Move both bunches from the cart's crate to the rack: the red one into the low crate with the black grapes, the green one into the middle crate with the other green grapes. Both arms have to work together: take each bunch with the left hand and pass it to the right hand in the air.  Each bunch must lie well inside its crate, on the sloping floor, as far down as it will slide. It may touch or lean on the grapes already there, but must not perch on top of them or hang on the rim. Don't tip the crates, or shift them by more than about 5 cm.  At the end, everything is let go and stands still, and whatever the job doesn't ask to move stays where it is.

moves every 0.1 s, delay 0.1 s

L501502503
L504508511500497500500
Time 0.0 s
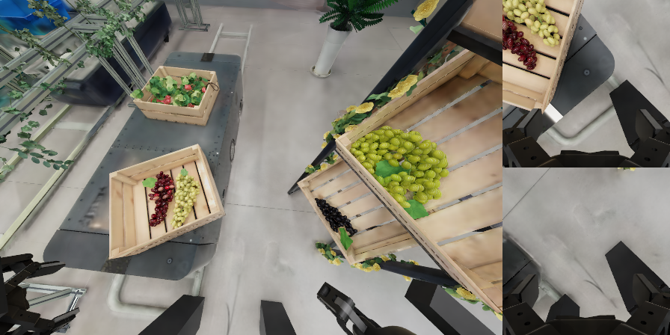C564 R540585218498600498565500424085 L414583231499600501567501426085

L507517524501495500500
L511530539502491500500
L514545554502487500500
L515560566503484500500
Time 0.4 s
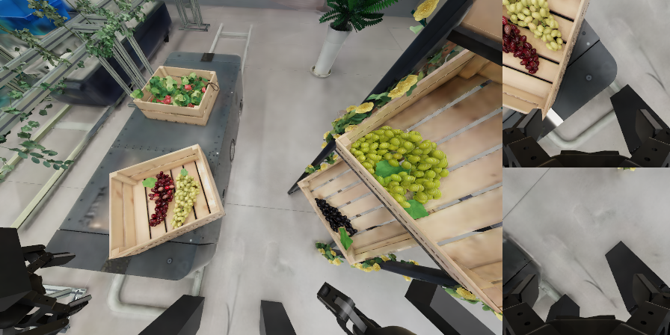C564 R540585218498600498565500424085 L416586236499600502570502428085

L514574574503481500500
L511588578503479500500
L506599578504477500500
L500609575504476500500
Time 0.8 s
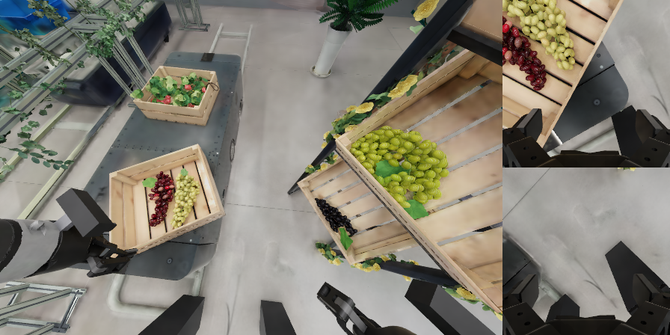C564 R540585218498600498565500424085 L420601253499600505580504440085

L497587554503481500500
L492590548503481500500
L488593542503480500500
L484599539503479500500
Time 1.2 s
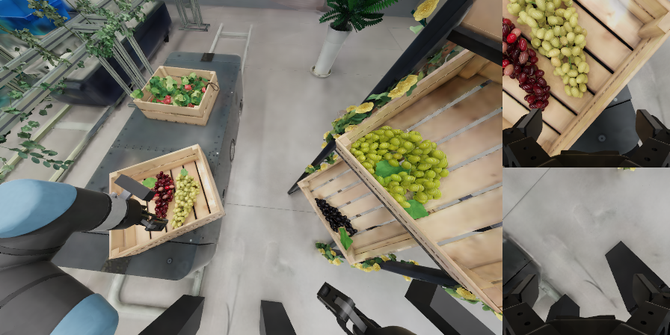C564 R540585218498600498565500424085 L420623269498600508589505455085

L481601534503479500500
L479597526503480500500
L479587518503483500500
L480573511502486500500
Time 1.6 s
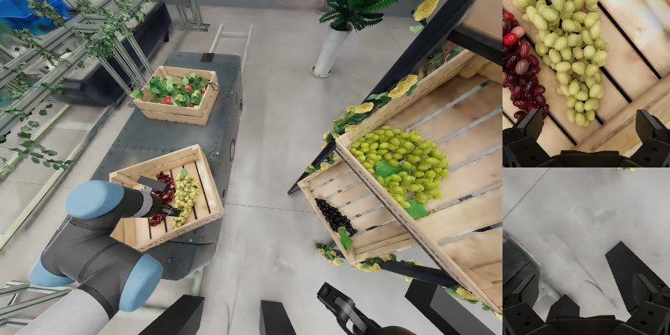C564 R540585218498600498565500424085 L417646279497599511595506470085

L484555506501489500500
L489536502501493500500
L492522499500496500500
L495513498
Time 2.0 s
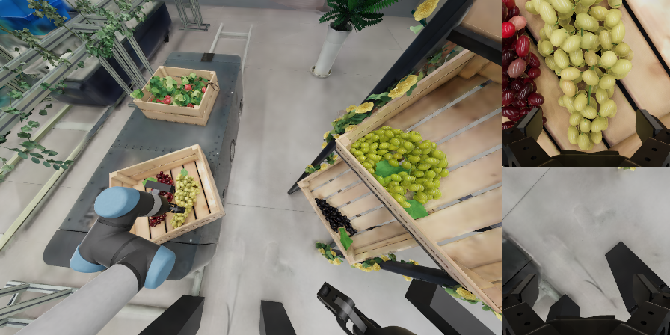C564 R540585218498600498565500424085 L413660281497599512598506480085

L496508497
L497505497
L498504497
L498503497
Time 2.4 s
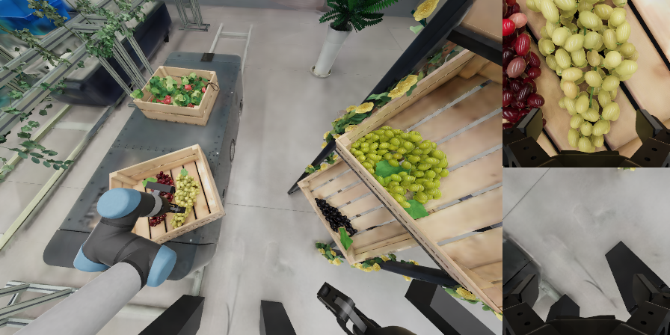C564 R540585218498600498565500424085 L413662282497599513598506481085

L499502498
hold
hold
hold
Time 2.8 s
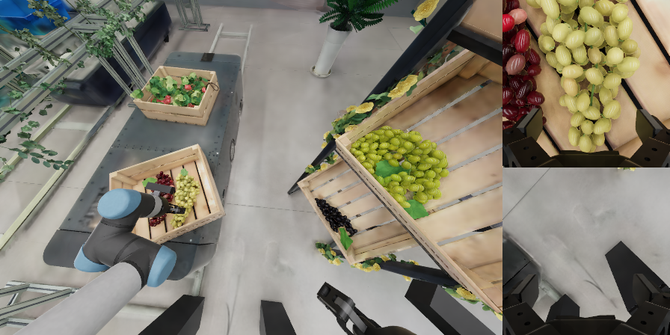C564 R540585218498600498565500424085 L412663281496599512598506481085

hold
L501505501
L501511502
L502517504
L502521505500499500500
L503521505
L502521505
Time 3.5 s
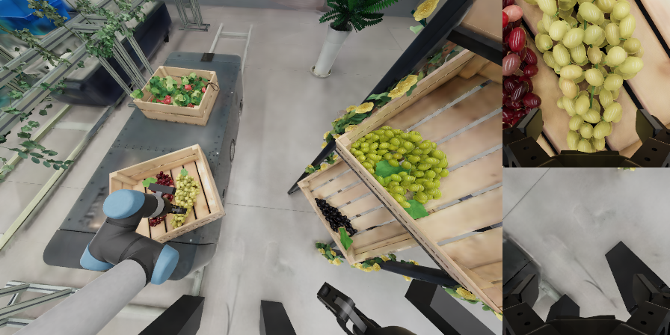C564 R540585218498600498565500424085 L412666281496599511598506481085

L502521505
L501522506
L501522506
L501523506
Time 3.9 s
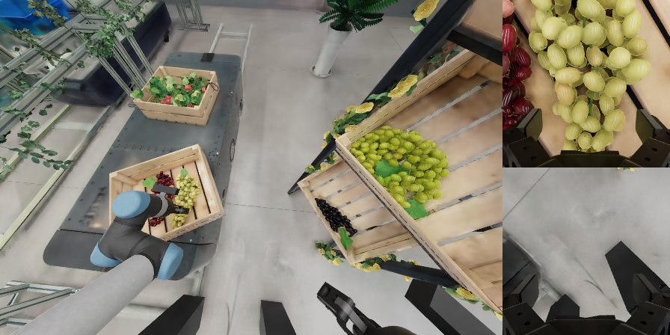C564 R540585218498600498565500424085 L412672282496599511598506482085

L500523506
L500518505
L500515505
L501512504
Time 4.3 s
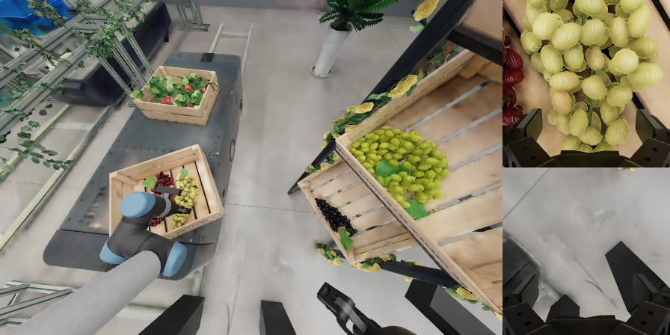C564 R540585218498600498565500424085 L412677282496599511598506482085

L501509504
L501507504
L501504503501500500460
L501502503501500500460
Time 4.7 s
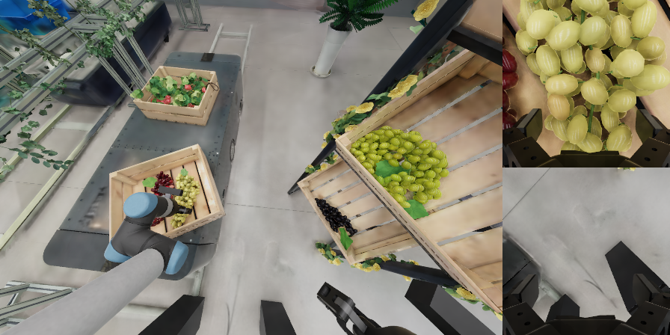C564 R540585218498600498565500424085 L412680283496599511598506482085

L501500503501500500460
L501500503
L501499502500500500460
L501500502500500500460
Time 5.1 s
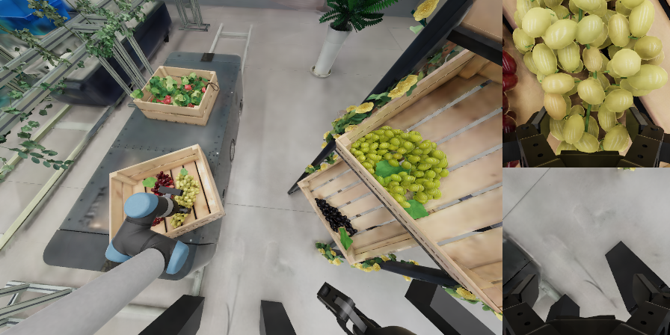C564 R540585218498600498565500424085 L412680283496599512598506482067

L501500501500500500460
L501500501500500500460
hold
hold
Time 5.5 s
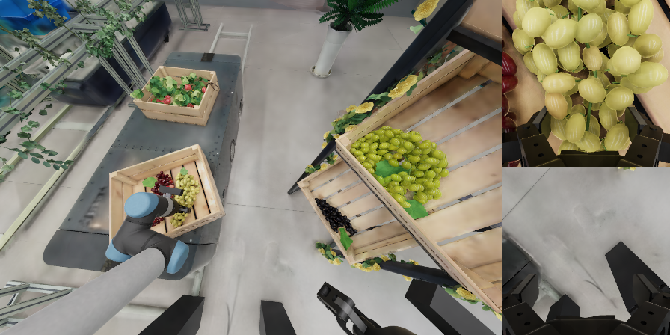C564 R540585218498600498565500424085 L412680283496599512598506482065

L500500500500500500460
L500500500500500500460
L500500500500500500460
hold
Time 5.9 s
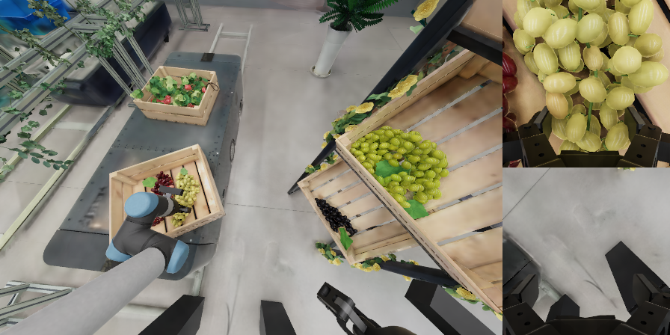C564 R540585218498600498565500424085 L412680284496599512598506483064

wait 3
L500498499
L500497500
L500491500
L500485500
L500479500
L500475500
L500473501
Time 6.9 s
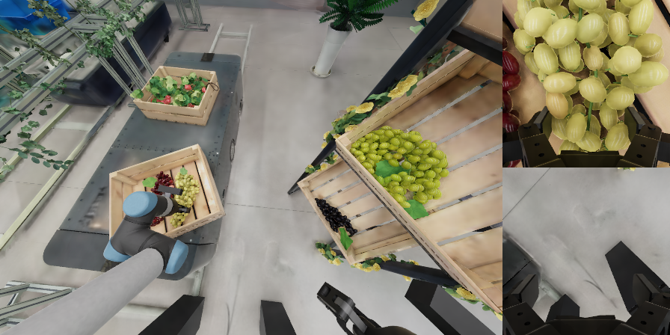C564 R540585218498600498565500424085 L412678283496599511598506482064

L500472501
L500472501
L501472501
L501476502
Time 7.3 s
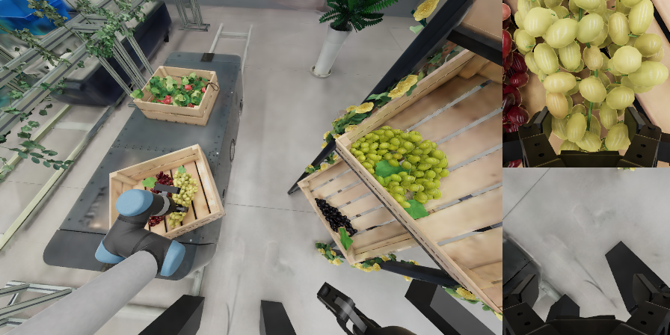C564 R540585218498600498565500424085 L412673283496599511598506482064

L501476502
L501476502
L500474502
L500472502
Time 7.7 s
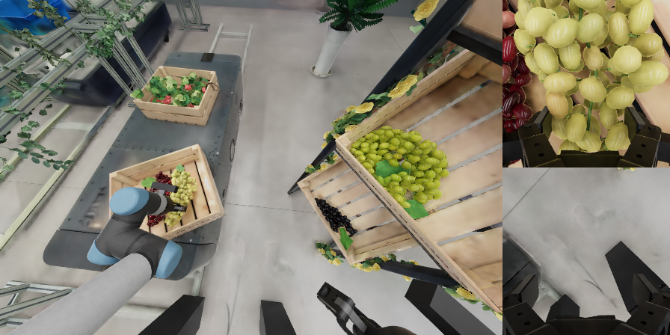C564 R540585218498600498565500424085 L412668283496599511598506482064

L500471502
L500471502
L500471502
L500471502
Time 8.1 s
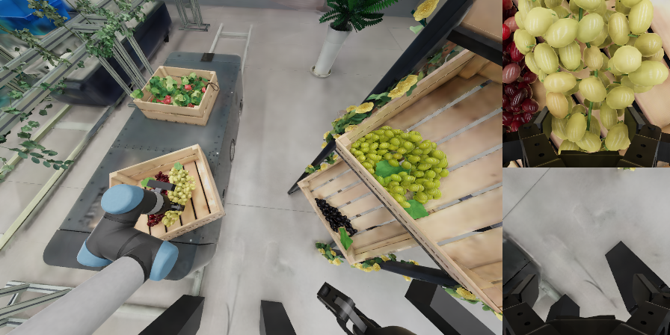C564 R540585218498600498565500424085 L412662283496599511598506482064

L500476502
L499478503
L498481505
L498485505
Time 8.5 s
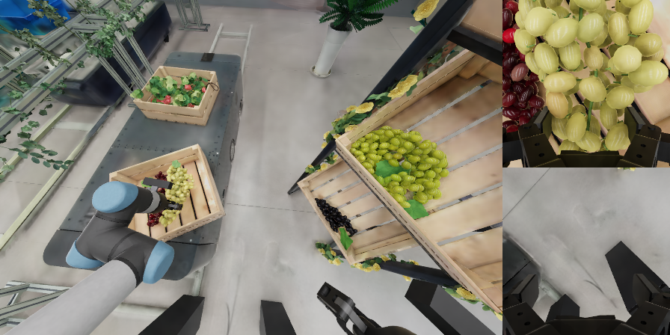C564 R540585218498600498565500424085 L412657283496599511598506482064

L499489505
L499492504
L499494503
L499495502
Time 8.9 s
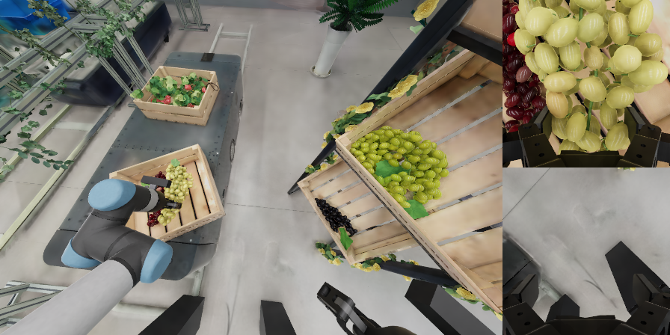C564 R540585218498600498565500424085 L412655284496599511598506482064

L499495502
L499495502
L499496501
L500498501
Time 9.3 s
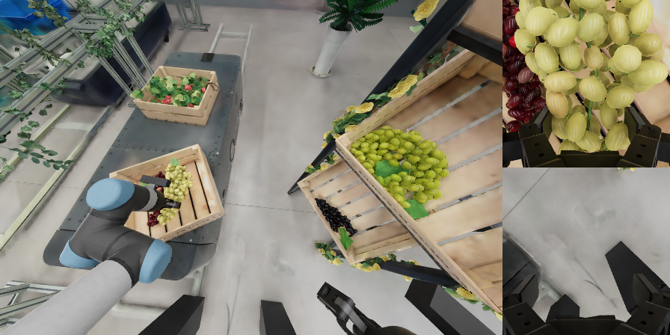C564 R540585218498600498565500424085 L412654284496599511598506482064

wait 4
L501500500
L502498501500497498490
L504494503501494497490
L506489505502489494490
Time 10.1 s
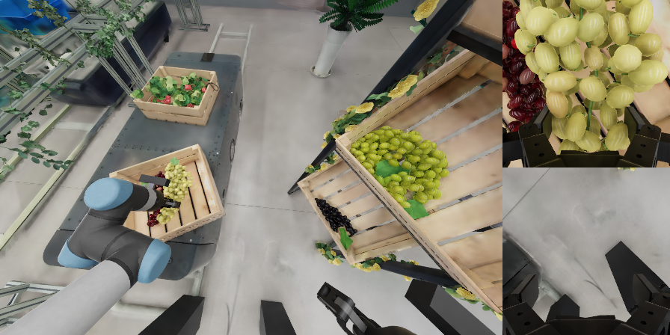C564 R540585218498600498565500424085 L412653285496599512598506483064

L508484508503484492490
L510478511503478490490
L512472514503474488490
L514467516503470485490
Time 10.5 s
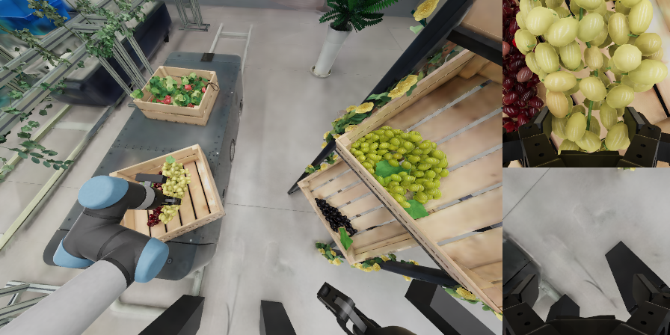C564 R540585218498600498565500424085 L414650286501599513600500495064

L516461517503466483490
L517457518503463481490
L518452518502461479490
L518448518501459478490
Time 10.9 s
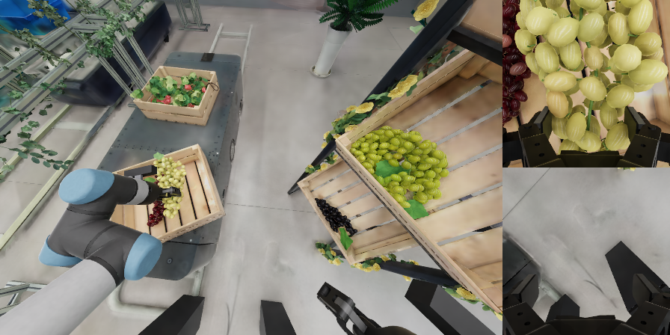C564 R540585218498600498565500424085 L418641290510598517597487522064

L518444518500458476490
L517441517498457475490
L517438516497457474490
L516436515496458473490
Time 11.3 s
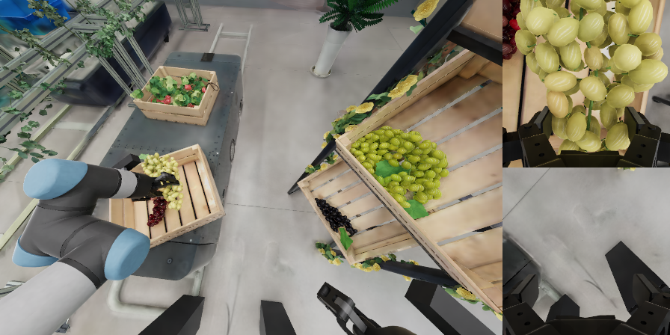C564 R540585218498600498565500424085 L422629295521595523579469553064

L516434514495459473490
L515434512493461473490
L514434510492462473490
L512435508492464474490
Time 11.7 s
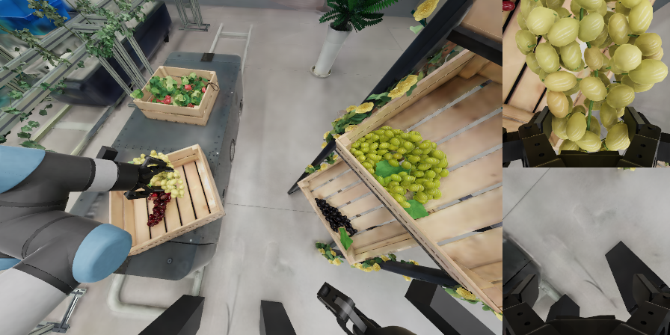C564 R540585218498600498565500424085 L426613298533590529548458577064

L511437506491467474490
L509440505491470476490
L508444503491473477490
L507449502492476479490
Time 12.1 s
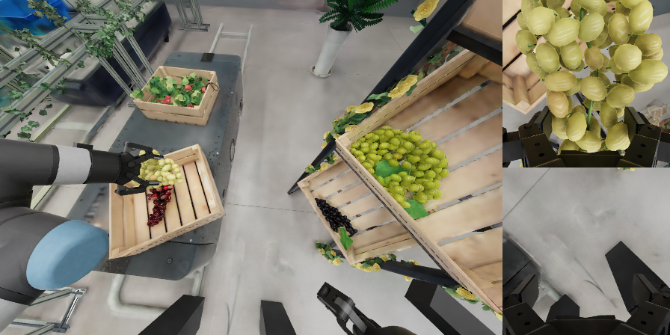C564 R540585218498600498565500424085 L429598300543584533515457589064

L506455501492479481490
L505461500493482484490
L504468500494486487490
L502477499496490491490
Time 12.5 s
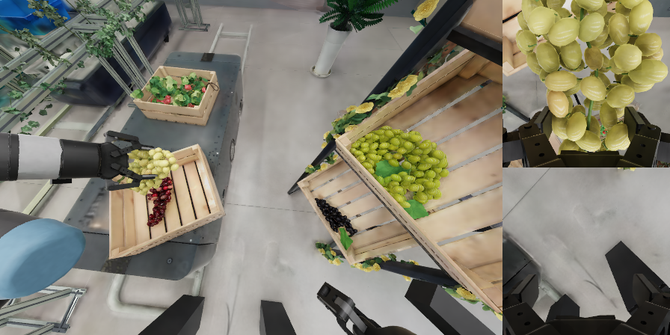C564 R540585218498600498565500424085 L431587300550579536492463592063

L501485499497494494490
L500491499499497497490
L500495500
L500497500
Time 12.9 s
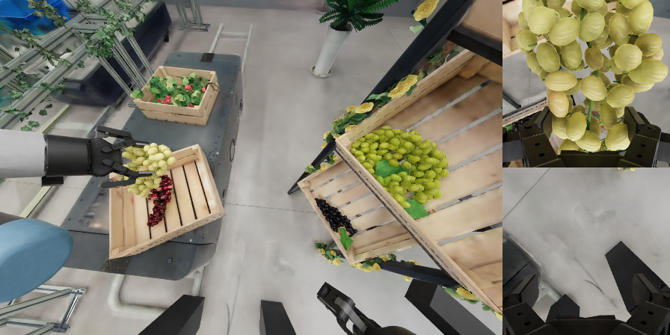C564 R540585218498600498565500424085 L431583300552577537484466593063

hold
hold
L501498501500499499490
L505497503500497497490
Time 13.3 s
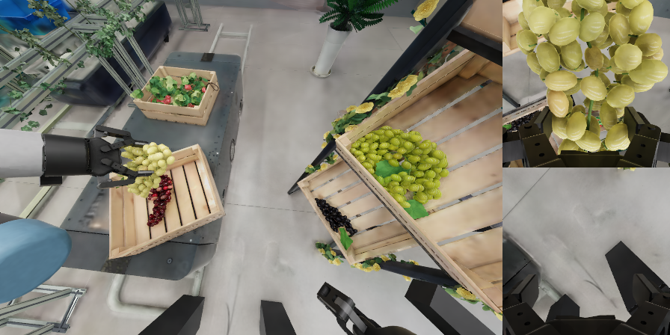C564 R540585218498600498565500424085 L431583300552577538483466593063

L510493507500494494490
L518488512501491490490
L525484516501488486490
L533480518500486482490
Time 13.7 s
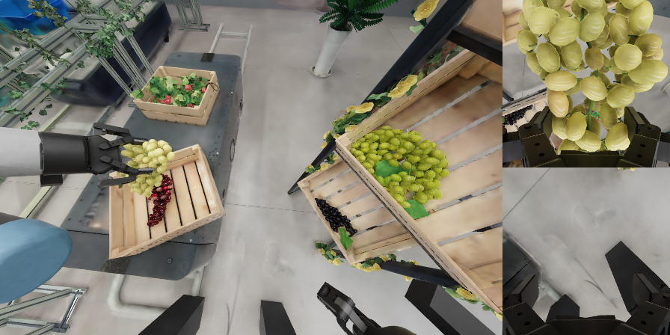C564 R540585218498600498565500424085 L433580302554574541477466591063

L539477519500484478490
L544474518499483474490
L547471516498483471490
L549468512496484468490
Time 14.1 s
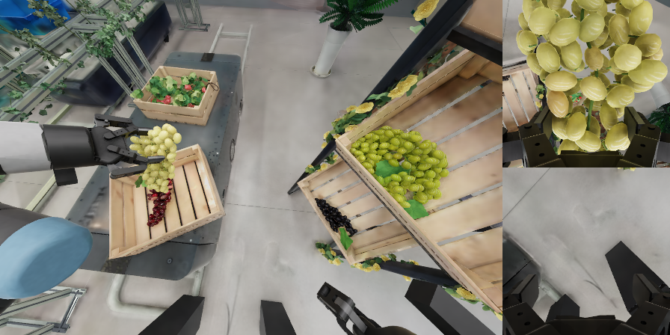C564 R540585218498600498565500424085 L441573306560564549460471587063

L550467508495486466490
L550466503494488465490
L548467499493490465490
L545469495493492466490
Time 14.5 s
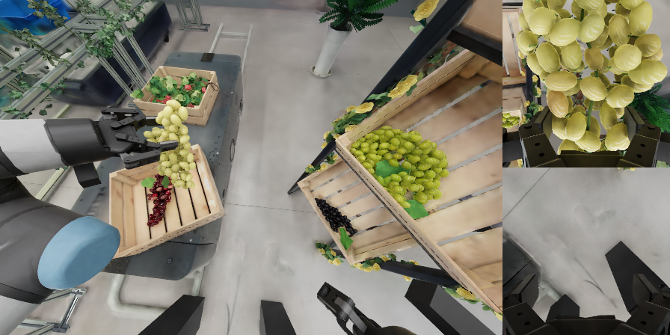C564 R540585218498600498565500424085 L453564309569547555443487581063

L541472492492494467490
L537476490492496470490
L531480489493498474490
L525485489494499479490
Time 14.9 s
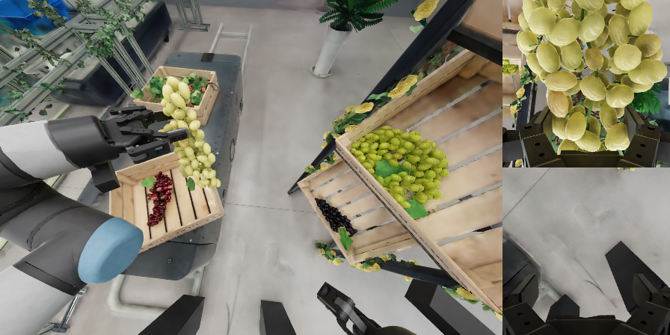C564 R540585218498600498565500424085 L462555307576530558438508578063

L519491491495500485490
L513497494496501491490
L508502497497501495490
L505504499
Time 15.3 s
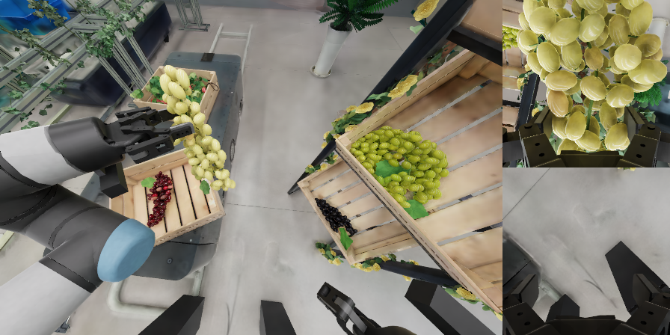C564 R540585218498600498565500424085 L467551305579521557439520577063

L503505500
L503505500
L502505500
L502504500
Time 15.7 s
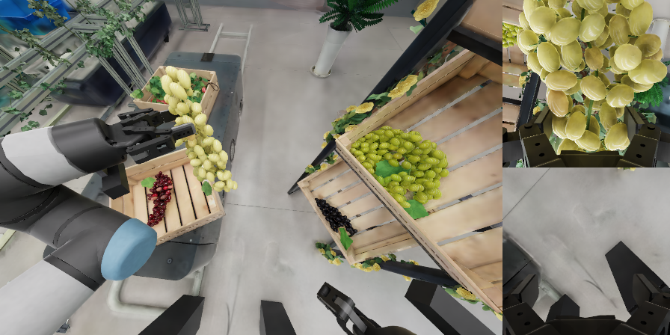C564 R540585218498600498565500424085 L468551305580520556440522577063

L501503500
hold
hold
hold
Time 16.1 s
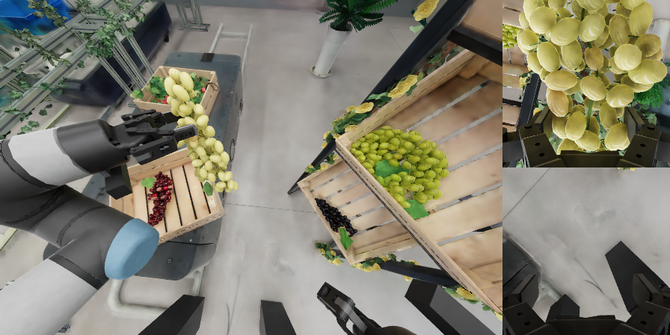C564 R540585218498600498565500424085 L468552305580521556440523577063

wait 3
R500500502
R500501507502499500500
R500502515504498500500
R500503525508497501500
R499504536511495501500
R498505546514493501500
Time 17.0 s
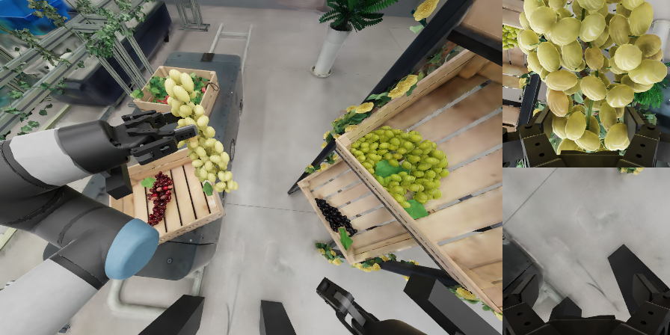C564 R540586221498600501566502425085 L468553305580521556440522577063

R497505556517491501500
R495505564520489501500
R492504571523488501500
R489502577525486501500
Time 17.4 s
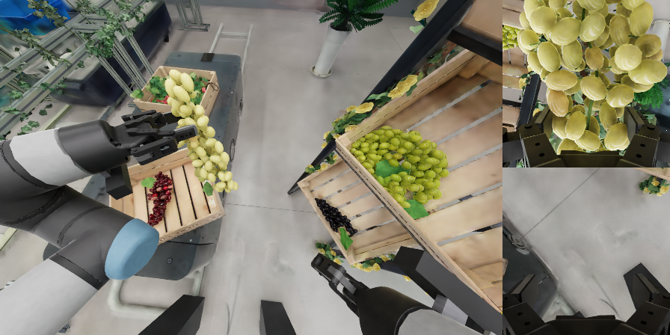C564 R540587234497599514571513430085 L468553305580521556440523577063

R485499580527484501500
R481497582529483500500
R477494582531481500500
R472491581532480499500
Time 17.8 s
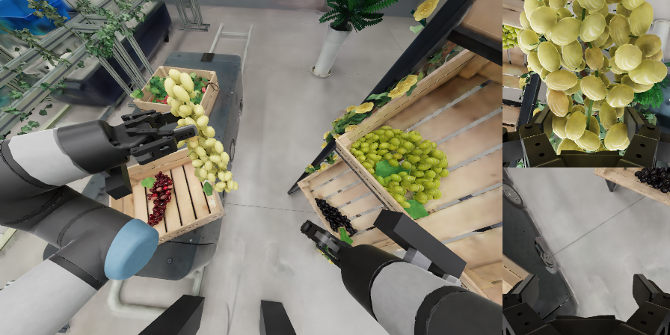C564 R537587253493593535578527444085 L468552305580521556440522577063

R468488577533478499500
R463485572534477498500
R458482566534476498500
R454480558535475497500
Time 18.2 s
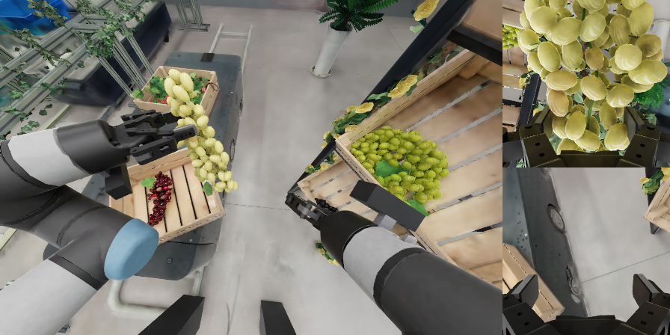C564 R530584272486581557586538467085 L468552305580521556440522577063

R450479550535474496500
R446479541535474495500
R444479532534474494500
R442480522533474494500
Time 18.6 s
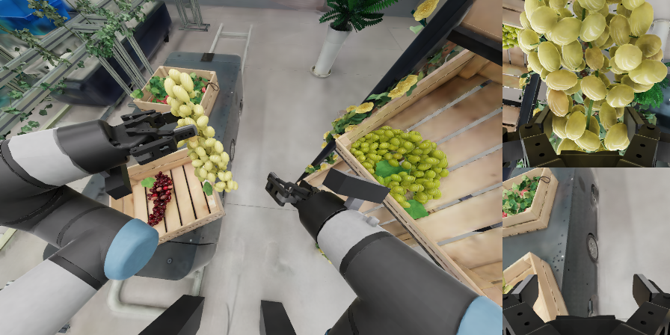C564 R519579285474562574591540498085 L468552305580521556440522577063

R442481513532475494500
R442482505531476493500
R444484498530477493500
R446487492529478493500
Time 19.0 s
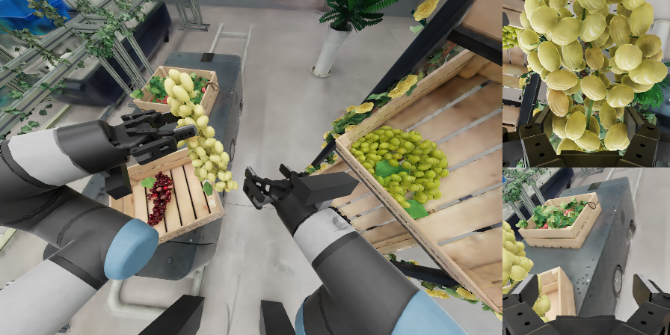C564 R506574290461542582591532527085 L468552305580521556440522577063

R449490487527480493500
R453492484524481493500
R457494482522483494500
R463496481519485495500
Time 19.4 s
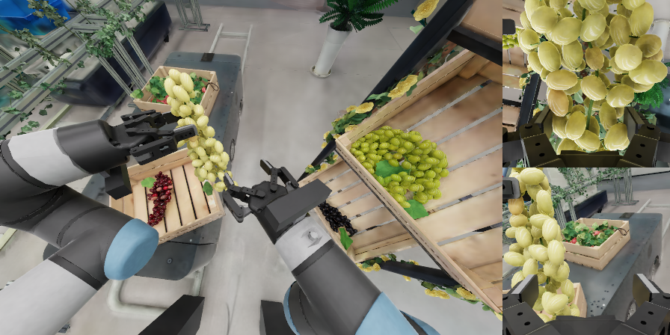C564 R494571288449526582586518548085 L468552305580521556440522577063

R468498482516488495500
R475499485512490496500
R481500488509493497500
R488501492506495498500
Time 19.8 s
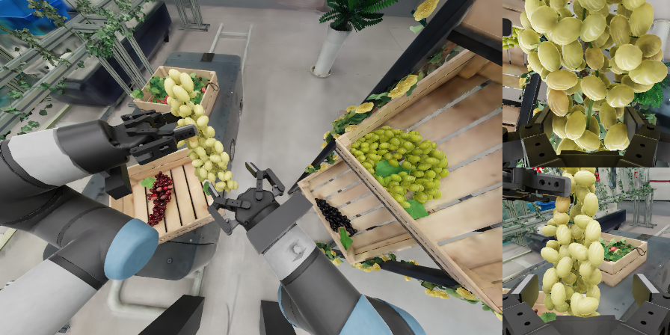C564 R486570284441517579581507558085 L468552305580521556440522577063

R492501495503497499500
R495501497
R497501498
R498501499
